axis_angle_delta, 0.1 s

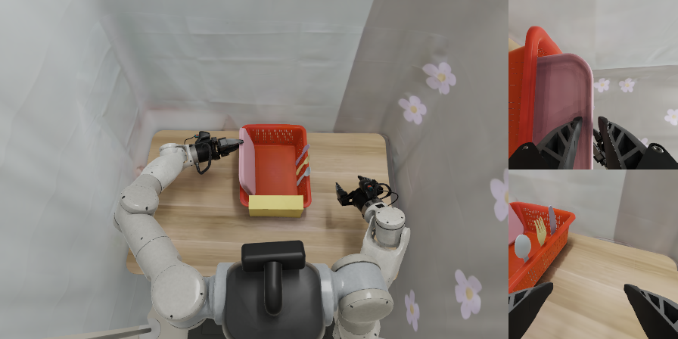R 357 -307 156, 80 20 -56, 25 -97 1, 82. L 528 68 167, 23 -97 -2, -1 -2 100, 19. Camera -32 34 1228, 39 -1 -92, -6 -100 -1

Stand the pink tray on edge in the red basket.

left position: -0.4 1.7 0.1; rotation: -0.58 -0.23 0.78 0.1; gripper: 2.0
